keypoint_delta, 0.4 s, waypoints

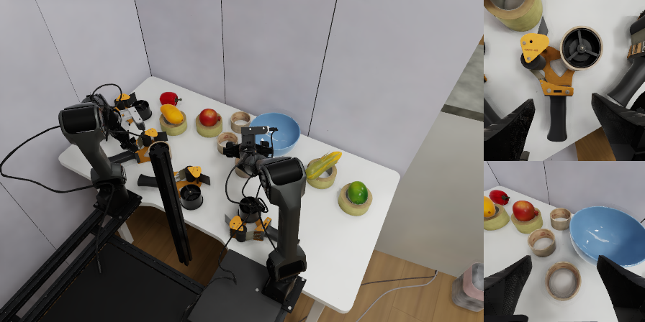R 23 996 888, -2 54 84, 100 0 3, 97. L -404 1028 932, 24 96 17, 55 1 -83, 84. Camera 1144, 0 77 63, 100 -1 0

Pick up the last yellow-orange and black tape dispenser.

R500499500494500499503500501 L490500503506499499496500503
